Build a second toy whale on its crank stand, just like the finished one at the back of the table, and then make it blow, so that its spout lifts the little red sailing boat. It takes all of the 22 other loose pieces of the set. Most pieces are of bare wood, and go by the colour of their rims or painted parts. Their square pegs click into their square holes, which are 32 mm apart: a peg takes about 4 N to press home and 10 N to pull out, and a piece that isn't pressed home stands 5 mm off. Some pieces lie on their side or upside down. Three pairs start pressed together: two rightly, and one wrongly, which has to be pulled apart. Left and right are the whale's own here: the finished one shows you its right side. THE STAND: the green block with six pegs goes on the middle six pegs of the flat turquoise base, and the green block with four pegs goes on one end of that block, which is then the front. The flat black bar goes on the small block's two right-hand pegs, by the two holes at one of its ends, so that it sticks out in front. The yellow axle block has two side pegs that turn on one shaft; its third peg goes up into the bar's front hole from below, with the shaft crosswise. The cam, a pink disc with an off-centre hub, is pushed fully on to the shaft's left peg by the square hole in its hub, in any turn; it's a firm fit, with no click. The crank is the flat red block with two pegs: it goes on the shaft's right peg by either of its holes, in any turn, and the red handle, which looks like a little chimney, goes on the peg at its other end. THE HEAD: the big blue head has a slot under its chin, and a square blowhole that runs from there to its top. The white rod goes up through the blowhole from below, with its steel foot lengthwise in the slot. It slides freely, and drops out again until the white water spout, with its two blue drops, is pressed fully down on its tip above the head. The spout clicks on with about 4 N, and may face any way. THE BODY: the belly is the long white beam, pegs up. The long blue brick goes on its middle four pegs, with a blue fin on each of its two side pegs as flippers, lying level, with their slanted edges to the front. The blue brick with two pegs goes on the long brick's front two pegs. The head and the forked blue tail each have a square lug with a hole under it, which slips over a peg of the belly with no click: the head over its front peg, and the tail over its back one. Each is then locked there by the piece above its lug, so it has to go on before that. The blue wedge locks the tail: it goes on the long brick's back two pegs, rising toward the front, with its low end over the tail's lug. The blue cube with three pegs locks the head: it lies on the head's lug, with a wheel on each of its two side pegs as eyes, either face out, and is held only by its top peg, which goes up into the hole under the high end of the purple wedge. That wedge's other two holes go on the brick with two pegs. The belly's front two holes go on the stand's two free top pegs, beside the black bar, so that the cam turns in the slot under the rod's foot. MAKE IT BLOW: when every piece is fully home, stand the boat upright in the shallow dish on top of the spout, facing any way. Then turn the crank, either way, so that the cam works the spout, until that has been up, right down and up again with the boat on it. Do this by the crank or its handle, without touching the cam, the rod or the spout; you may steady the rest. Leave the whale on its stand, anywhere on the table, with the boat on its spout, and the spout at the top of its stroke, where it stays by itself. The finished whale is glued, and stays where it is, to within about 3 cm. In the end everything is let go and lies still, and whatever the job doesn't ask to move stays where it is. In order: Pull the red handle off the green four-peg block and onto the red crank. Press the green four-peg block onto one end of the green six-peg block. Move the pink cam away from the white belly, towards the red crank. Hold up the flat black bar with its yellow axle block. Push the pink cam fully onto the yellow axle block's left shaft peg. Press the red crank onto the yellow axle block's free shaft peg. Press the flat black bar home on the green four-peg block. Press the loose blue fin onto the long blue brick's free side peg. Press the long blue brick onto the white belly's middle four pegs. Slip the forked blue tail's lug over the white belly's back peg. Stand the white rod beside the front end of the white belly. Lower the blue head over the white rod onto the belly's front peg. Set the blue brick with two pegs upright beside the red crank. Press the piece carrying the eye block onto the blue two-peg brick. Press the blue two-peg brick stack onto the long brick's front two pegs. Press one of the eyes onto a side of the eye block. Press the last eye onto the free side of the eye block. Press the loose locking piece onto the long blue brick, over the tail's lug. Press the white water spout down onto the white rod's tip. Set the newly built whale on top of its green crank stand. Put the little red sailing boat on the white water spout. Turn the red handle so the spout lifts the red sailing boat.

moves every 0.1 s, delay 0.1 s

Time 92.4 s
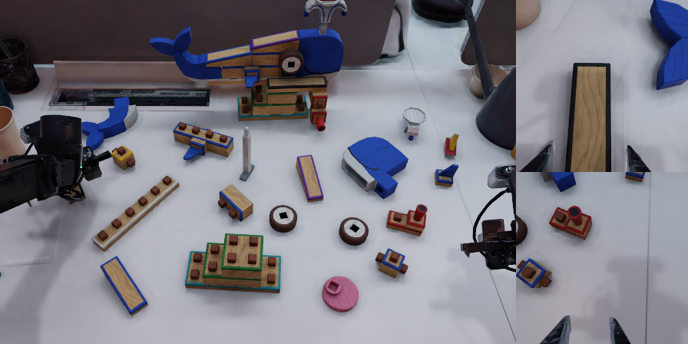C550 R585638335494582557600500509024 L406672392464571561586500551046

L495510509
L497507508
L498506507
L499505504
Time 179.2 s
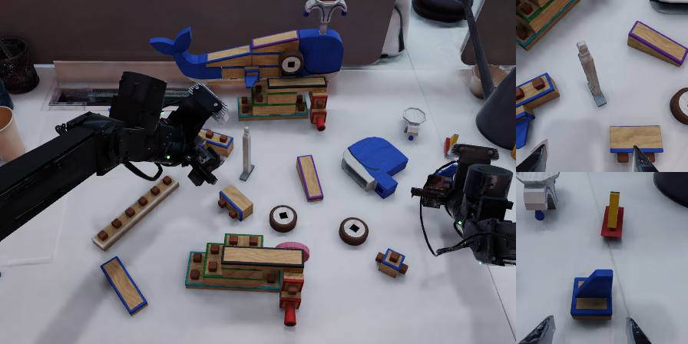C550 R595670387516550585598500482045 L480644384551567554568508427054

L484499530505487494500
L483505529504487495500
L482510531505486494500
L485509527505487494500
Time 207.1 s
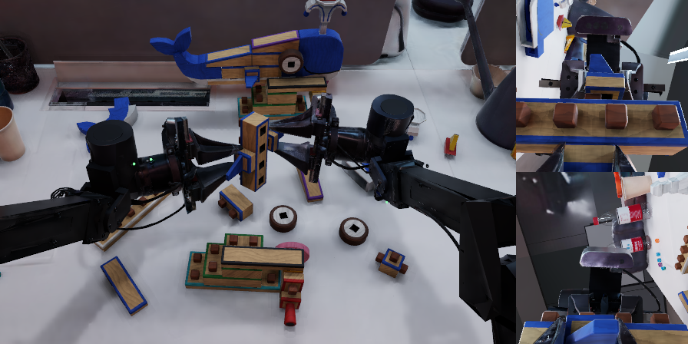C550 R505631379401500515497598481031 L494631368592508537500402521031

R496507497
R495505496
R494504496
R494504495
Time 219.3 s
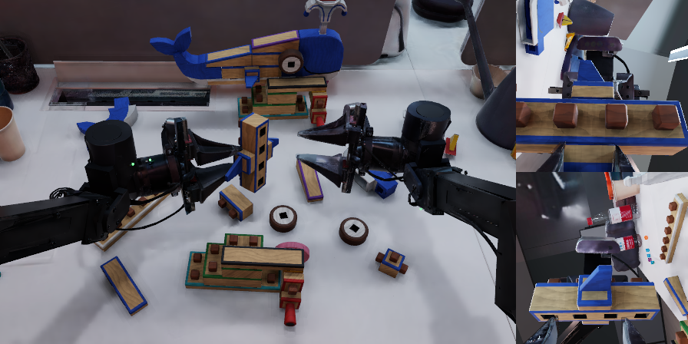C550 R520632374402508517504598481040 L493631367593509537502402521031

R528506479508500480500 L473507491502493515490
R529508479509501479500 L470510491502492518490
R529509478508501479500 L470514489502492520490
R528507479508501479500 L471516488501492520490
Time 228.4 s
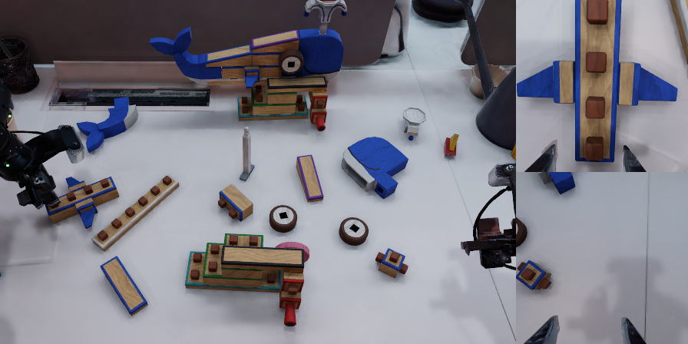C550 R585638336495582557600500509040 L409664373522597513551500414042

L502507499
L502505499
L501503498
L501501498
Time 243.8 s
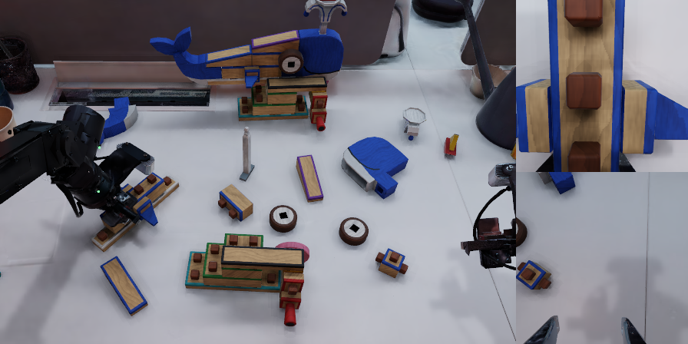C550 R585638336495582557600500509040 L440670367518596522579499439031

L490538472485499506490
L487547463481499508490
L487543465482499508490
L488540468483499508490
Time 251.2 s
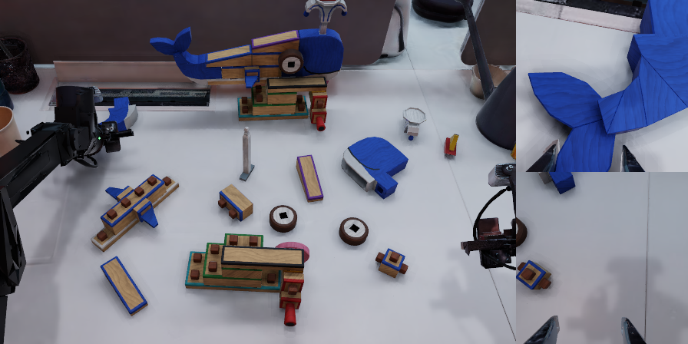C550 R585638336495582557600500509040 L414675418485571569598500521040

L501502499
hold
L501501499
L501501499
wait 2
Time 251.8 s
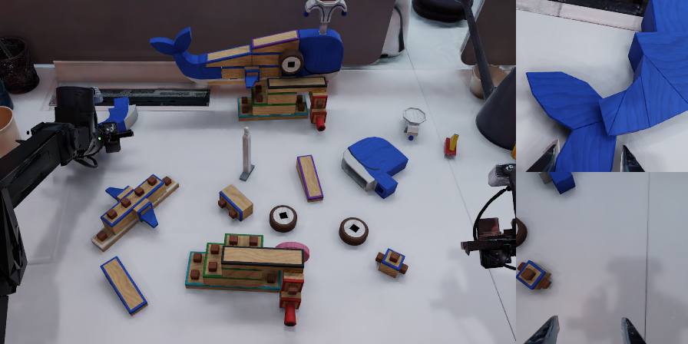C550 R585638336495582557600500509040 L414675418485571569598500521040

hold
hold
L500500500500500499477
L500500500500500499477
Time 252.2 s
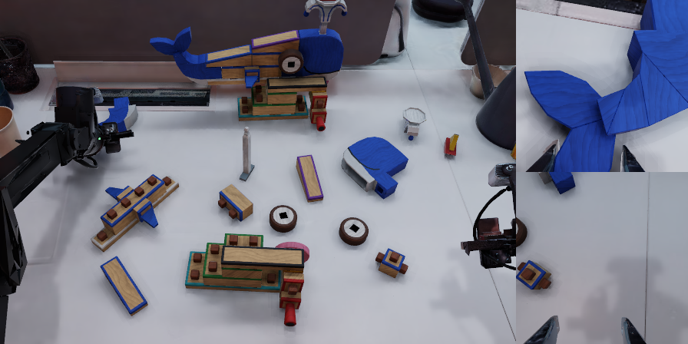C550 R585638336495582557600500509040 L414676418486572568598500520032

L500500500500500500485
L499500499500499500487
L499500500501499500487
L499500500500499500487
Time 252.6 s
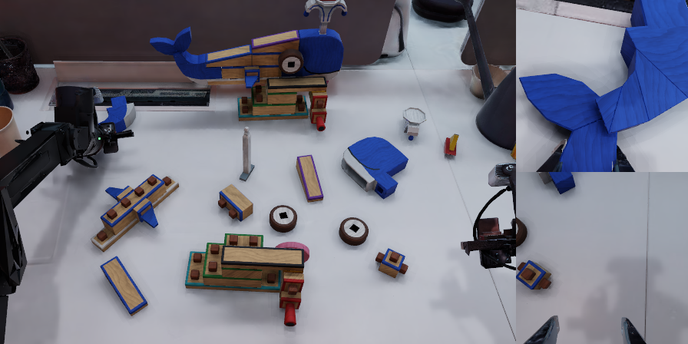C550 R585638336495582557600500509040 L414676418486571569598500520031

hold
hold
hold
hold
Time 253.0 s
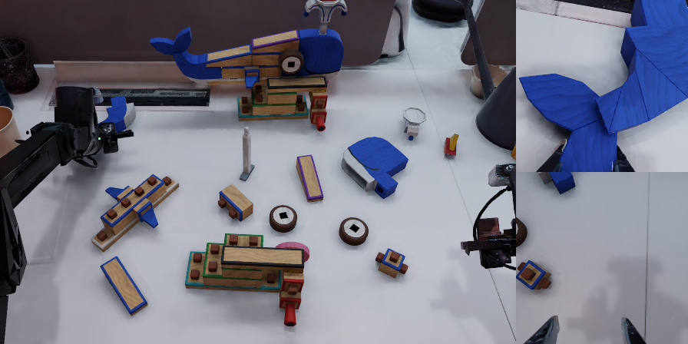C550 R585638336495582557600500509040 L414676418486572568598499520031

R489498503498502505505 L500488499
R477496506496504510505 L501477498
R470494507494505513500 L507471488498502497490
R469493507493506514500 L514465481498503495490
R472494506493507514500 L518464480499504493490
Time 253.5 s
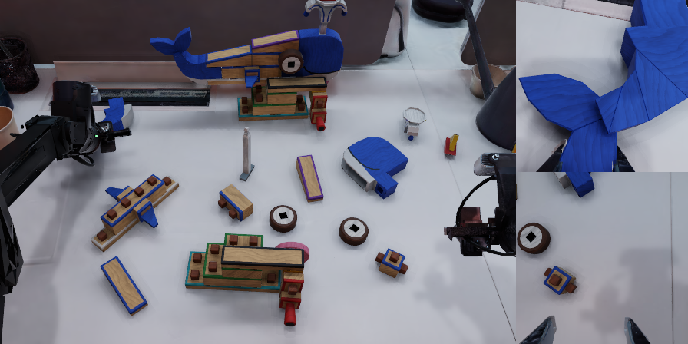C550 R575636339487584552599513504044 L415670413487575564598499521031

R472495505494507513500 L521472478499504493490
R473495505494506513500 L525480473498505492490
R471494506494506513500 L527482471497505492490
R481495504495504509500 L520483483500504494490
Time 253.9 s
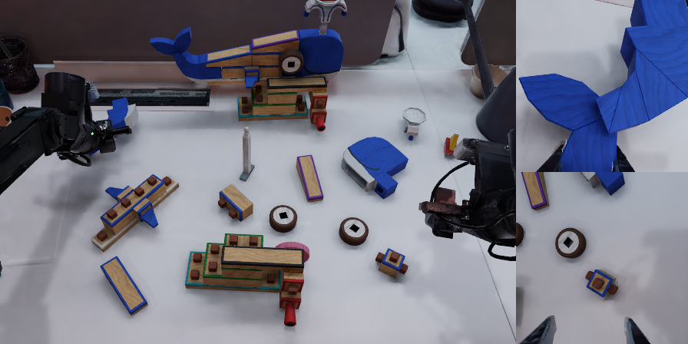C550 R565634341477585548596528496044 L422664402495580560598492517031

R481495503495504509500 L519483483500504494490
R478495505495505511500 L521484477499504493490
R472494506494505513500 L525481471498504492490
R481495504496504509500 L520483482500504494490
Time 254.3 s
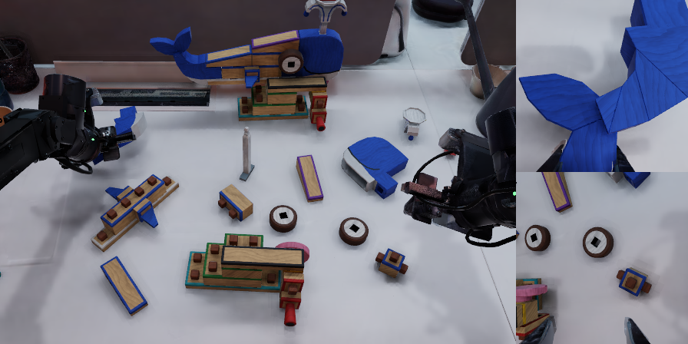C550 R557632343469585544592539489044 L428660393502582557598487515031

R481495504495504509500 L520485482499504494490
R477494505494505511500 L521486476498504493490
R471493506494505513500 L524484469497504492490
R481495503496504509500 L521484481499504493490
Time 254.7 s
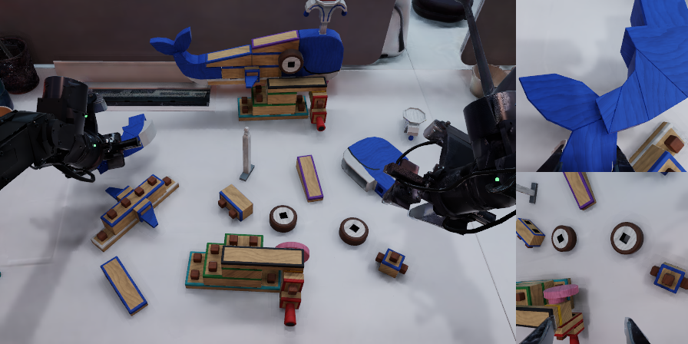C550 R549631345462583540586548482044 L434656384509584554597481513031

R481495503496504509500 L521486481499504493490
R477494506495505510500 L522487475498504493490
R471492507494505513500 L526484469497505492490
R481493506496504509500 L521486481499505493490
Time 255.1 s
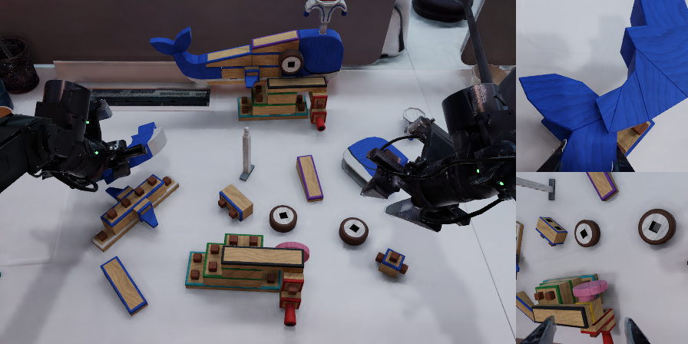C550 R540629347454581537578556474044 L441652375516585550596476511031

R481493506497504509500 L522488482498504493490
R477492507496505511500 L526489478497504493490
R471491508495505513500 L531485472496505492490
R480493506496504509500 L526487481498504493490
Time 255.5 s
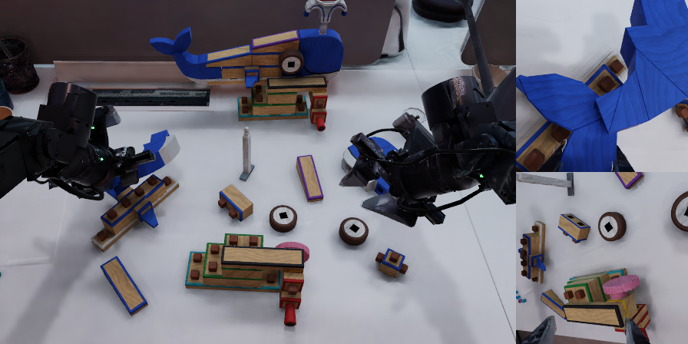C550 R533628349447577535569563466044 L448648367523586546595470509031

R480493506496504509500 L526489483498503493490
R477493507496504511500 L530490482497504493490
R472492508495504513500 L537488479496505491490
R480494506497503509500 L528489485497504493490
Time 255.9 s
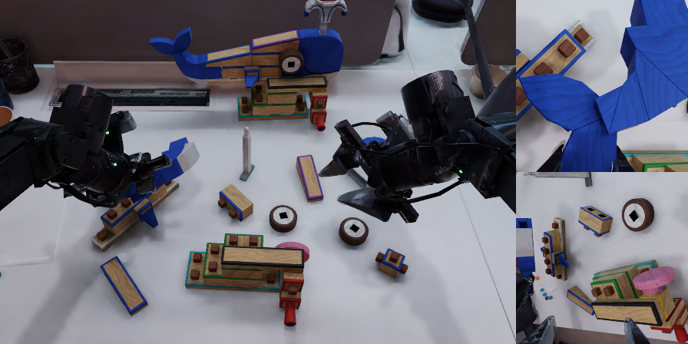C550 R525626351440573534560568458044 L458646361530586541593465507031

R482495506497504509500 L528489487497503493490
R481496507497504509500 L532488486497504492490
R476497508496504511500 L540485484497505491490
R483498505497503508500 L531487488498504492490
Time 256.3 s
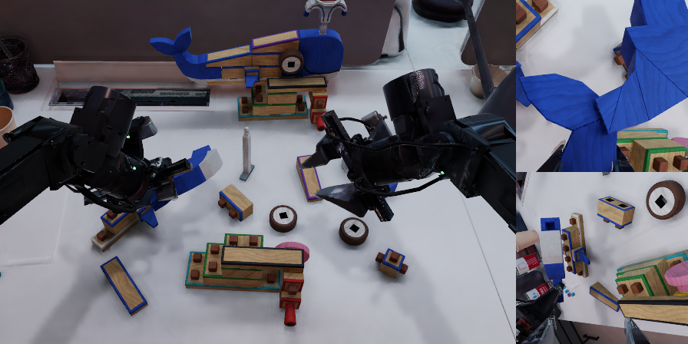C550 R518626353435568533550572452044 L468644356536586535591459506031

R488500505499501505500 L529487488498503492490
R490504505 L532488486497504492490
R489506505 L536486485497504492490
R492503504 L529488488498504493490
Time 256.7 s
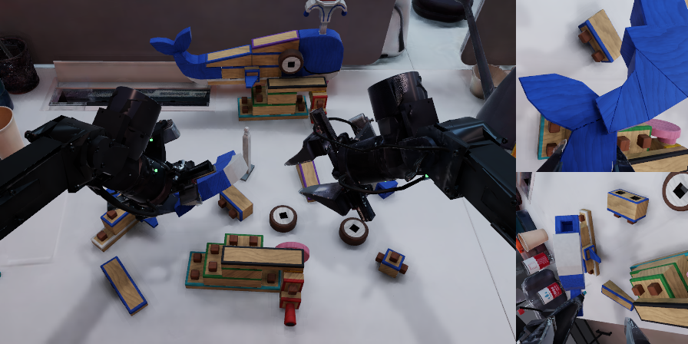C550 R513628355432566533547573451044 L479641352543585531588454505031

R497500503 L522491491498503494490
R499498502 L520493492497503494490
R500497502 L520492492498503494490
R500498502 L520493491498503495490
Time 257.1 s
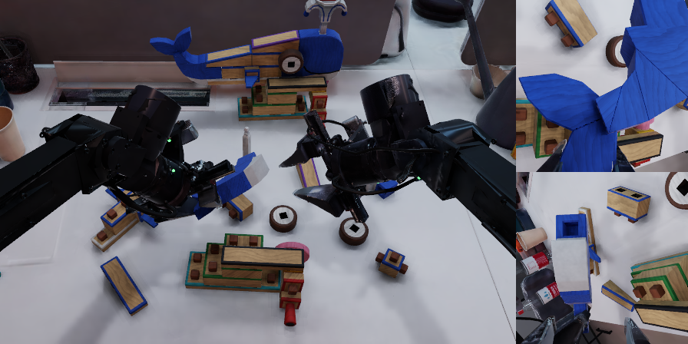C550 R513628355432566533547573451044 L485639349547584528586450505031

R500498502 L515494494499503496490
R500498502 L513495496499503496490
L512496496499502496490
L513495495499502496490
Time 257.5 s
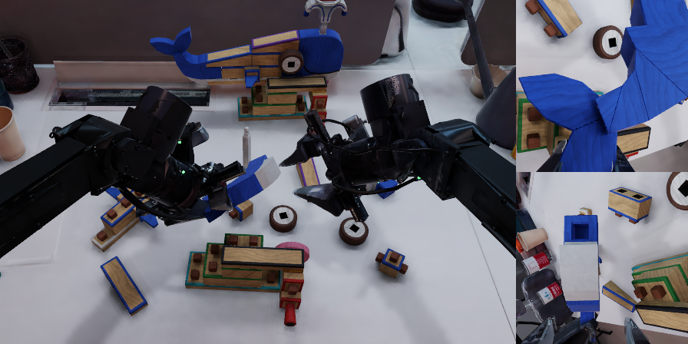C550 R513628355432565533547573451044 L488639348548583527586449506031

L513494495499503496490
L513494496499503496490
L511495496499503496490
L509496496499502496490
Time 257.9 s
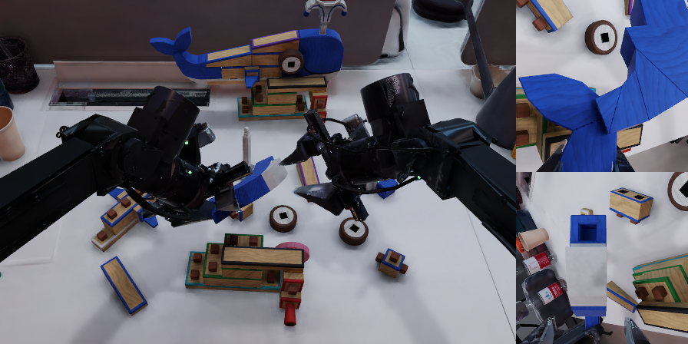C550 R513628355432565533547574451044 L491638347550583525585448505031

L507496497500502497490
L506496498500502497490
L506496498500502497490
L505496498500502497490
L505496499500502497490
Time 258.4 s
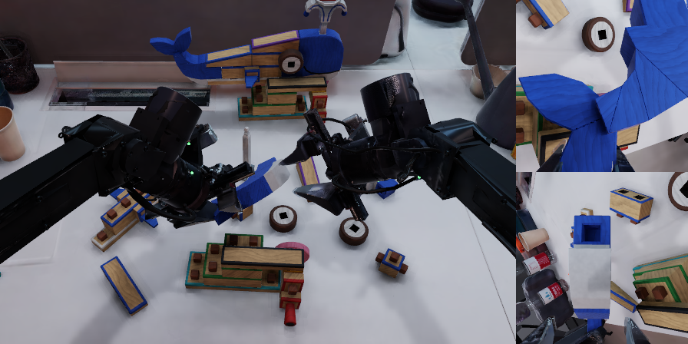C550 R513628355432565533547574451044 L491638346551583525584447506031

L504497499
L503497500
L502498500
hold
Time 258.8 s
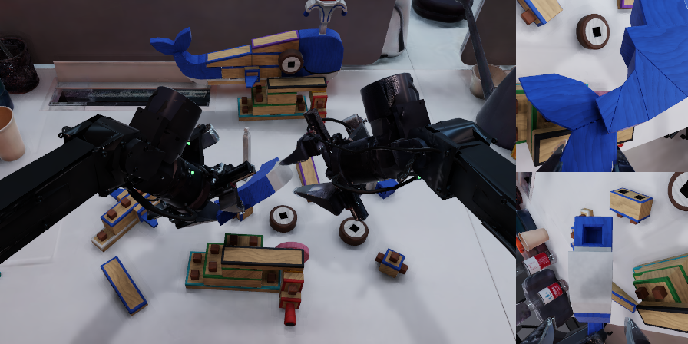C550 R513628355432565533547574451044 L492637346552582524584445505031

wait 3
R494506503499500500500
R489510505
R487511505
R488508504499500499500
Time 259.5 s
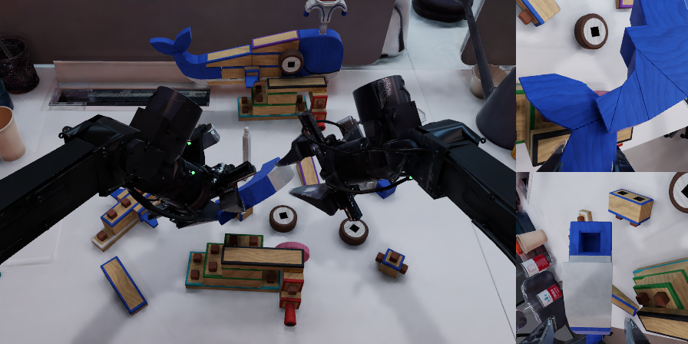C550 R510631357432566532547573450044 L492637346553582524583445504031

R491505504
R493505502
R494505502499499500500
R496503501
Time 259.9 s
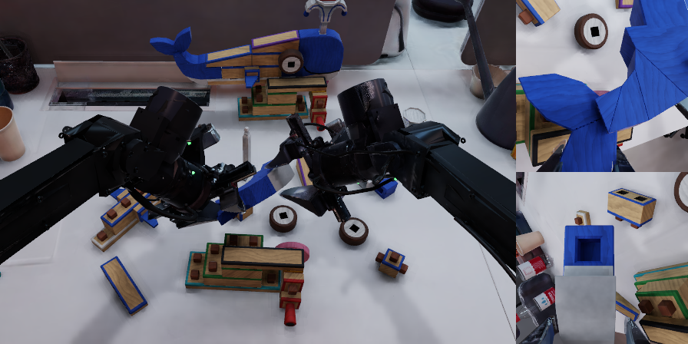C550 R507633358433567532548572450044 L492637346553582524583445504031

R495503500
R494504500
R493504501
R495502501499500500474
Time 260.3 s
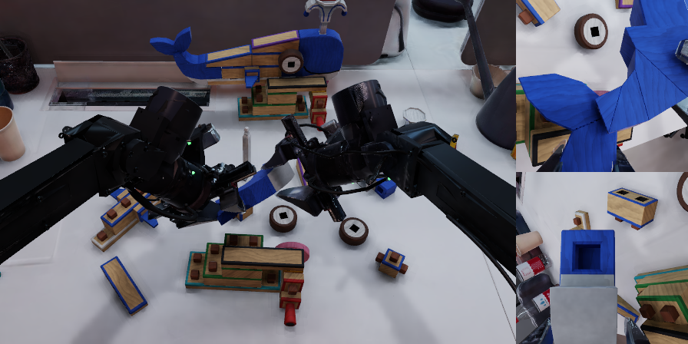C550 R506635359433567531548572449044 L492637346553582524583445504031

R498500500500500500474
R499500499500500500484
R499500498500500500488
R499500498500500500488
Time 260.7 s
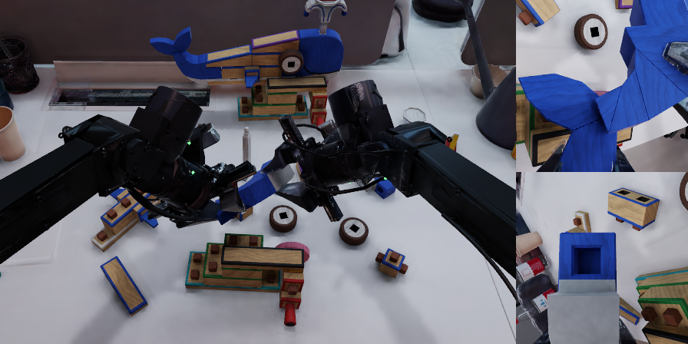C550 R505635359433567532548572449030 L492637346552582524584445504031

R499500499500500500488
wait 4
L500500501500500500514
L500500501500500500508
L500500500
R500498500
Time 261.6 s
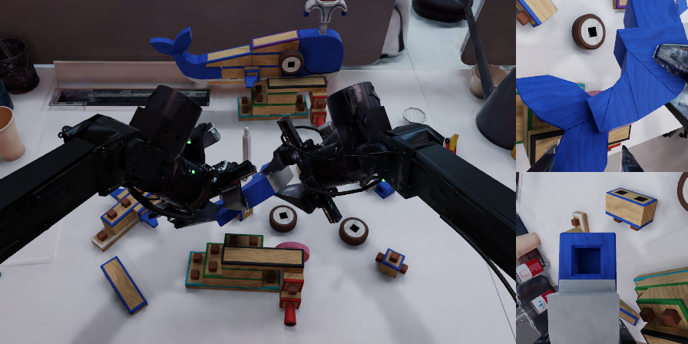C550 R505635359433568532548571449030 L492637346553581524583445504039

R500498500
hold
L493493497
L488484494
L482476492
L481473492
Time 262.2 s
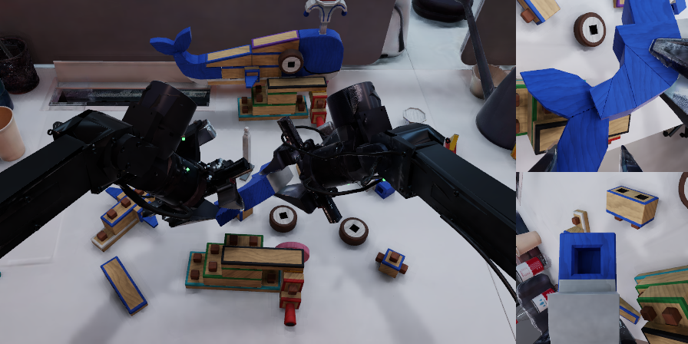C550 R505635359433567531548571449031 L490632344553581525583445504038

L479479492500501501500
L477487492501500502500
L470498492504500505500
L463504494506500507500
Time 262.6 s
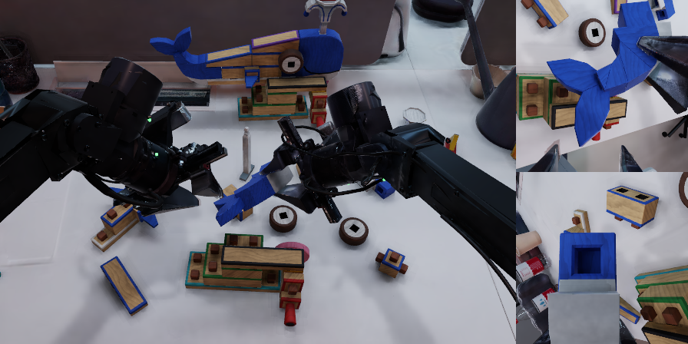C550 R505635359433567531548571449031 L481624342552581528584445502038

L468507497506499506500
L467509500507499507500
L464510500508499508500
L463510500508500508500
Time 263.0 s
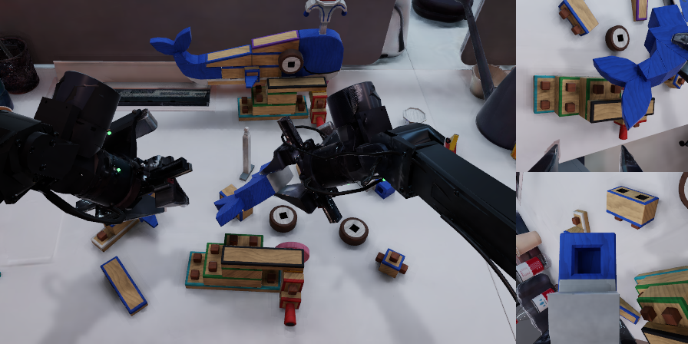C550 R505635359433567531548571449031 L469626340546582535587451498038

R501498500502498503490 L462510500508499509500
R501497500504496505490 L461511499508500510500
R501496500505495507490 L462511499507500510500
R498497500506494509490 L462511500507500510500
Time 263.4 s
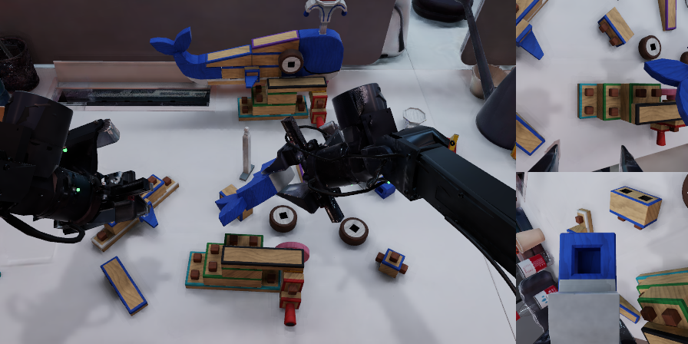C550 R506635359430563532546575452031 L455629339538582543592461494038

R495498499507492511490 L461511499506499511500
R494498500507492511490 L462510499506499511500
R495498500508492511490 L461510499505499511500
R495498500508491511490 L460511499505500511500
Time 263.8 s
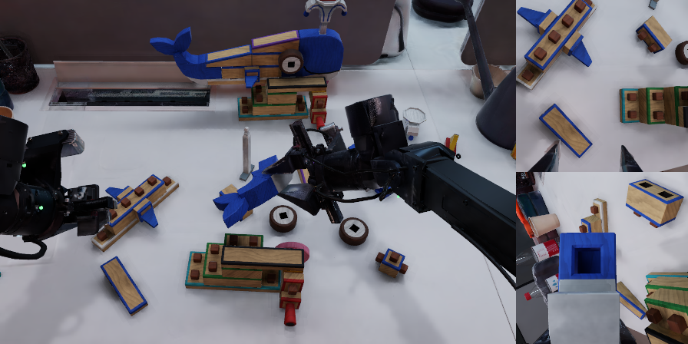C550 R505635360420552531540584462031 L441631338528582550596472493038

R495498500507491511490 L462511498504500511500
R495499500508491512490 L462511498504500512500
R495503499508490512490 L461511498503500512500
R496503499506492510490 L467510498502499510500
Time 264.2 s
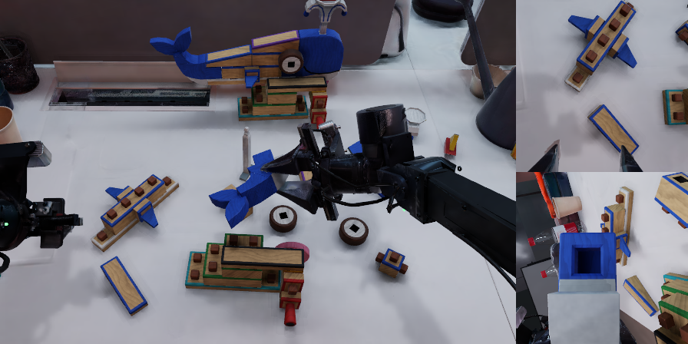C550 R504634360411537527531591474031 L427634337517582555599485492038

R495502499507491511490 L470509498502500509500
R495502499509489513490 L470509498502500510500
R495503498509488515490 L473508499501499509500
R496502498509488516490 L477507499500499508500
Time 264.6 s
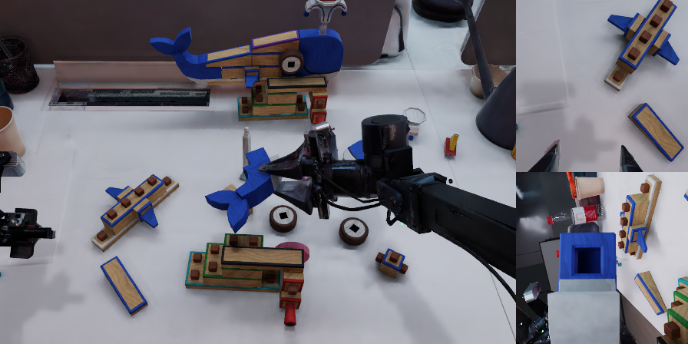C550 R503635360404521520519597486031 L417636336508581558600496492038

R496501498510488516490 L497505503499500498506
R496500497511488515490 L514504507498501490506
R497501497510488515490 L529503511498501482500
R498501497510488515490 L535501512498501479500
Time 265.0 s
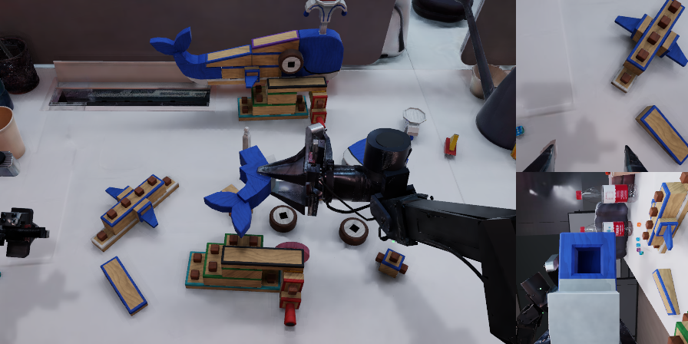C550 R502636361400500507500600500031 L420637339515581557599488491044

R499499498506493510490 L537500513498501478500
R500497497503497504490 L536500513498501477500
R500497500 L536500513497500477500
L536500514497500477500
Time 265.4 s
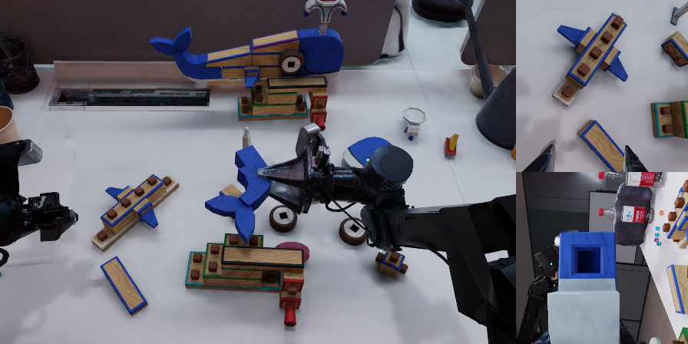C550 R501635360400491500491599506031 L433637343538574555592461490044

L537499514498501478500
L537498514498501478500
L537499513497501477500
L536501513497501477500
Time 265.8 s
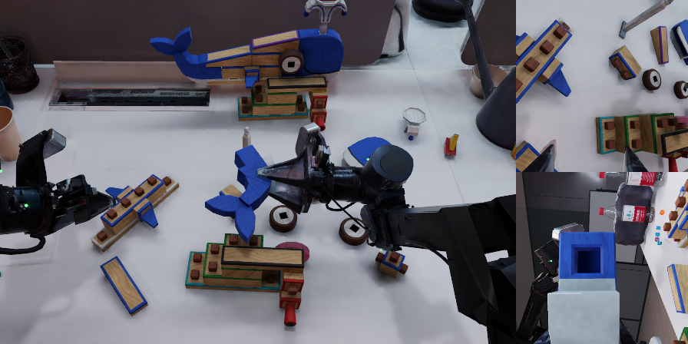C550 R501635360400491500491599506031 L447636349557562554578438490044

L536500513497501477500
L536499513497501477500
L536498513498501477500
L535498514498501477500
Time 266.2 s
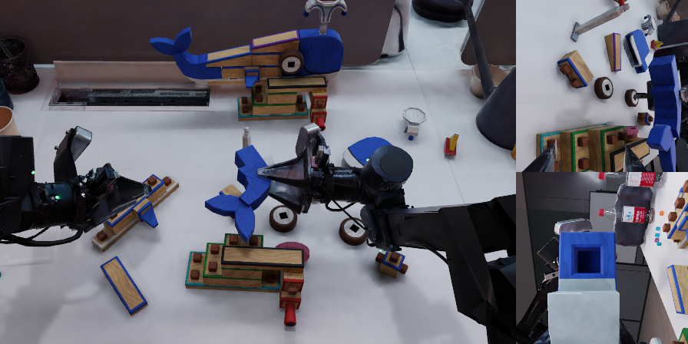C550 R501635360400491500491599506031 L461636353573545552557419490044

L535497514498501478500
L535497514497501478500
L534497513497501478500
L531497513498500479500
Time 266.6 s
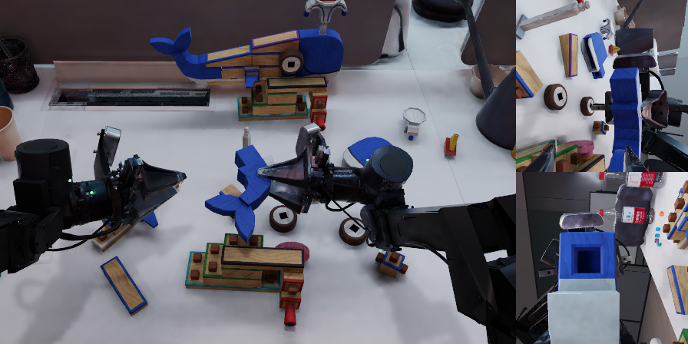C550 R501635360400491500491599506031 L474635359583525550533406492044

L521497509499500485500
L516497508499500488500
L514499508499500489500
L514500508498500490500
